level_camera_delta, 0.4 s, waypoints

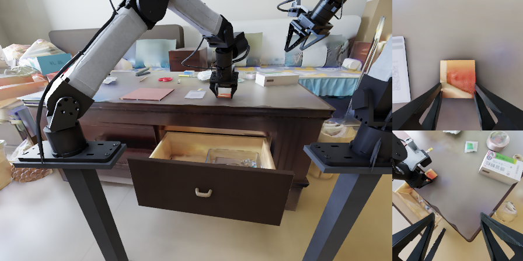R 333 35 661, -30 83 47, 85 1 53, 82. L 109 210 721, 10 91 40, 96 1 -26, 56. Camera 225, -1 46 89, 100 3 0

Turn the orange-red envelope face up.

R500500500500500500501 L499500499500500501524
